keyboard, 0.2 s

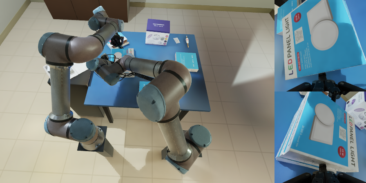R -101 854 671, 43 77 48, 81 -56 18, 0. L -106 852 877, 48 83 -30, -83 54 14, 0. Camera 986, 2 87 49, 100 -2 0

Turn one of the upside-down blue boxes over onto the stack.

R> r1 s9 L> f1 w10 x1
